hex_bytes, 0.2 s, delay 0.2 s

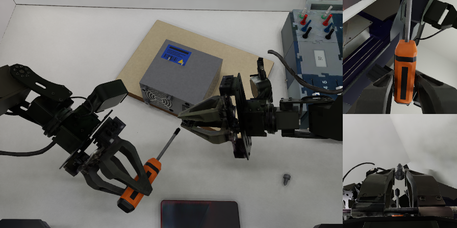R 16 466 219, -92 35 16, 25 85 -46, 13. L -66 412 92, 72 46 -52, 54 -84 1, 24. Camera 677, -3 89 45, 100 4 0

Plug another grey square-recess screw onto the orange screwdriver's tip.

7DE800801800800800FFF800800800800800800FFF
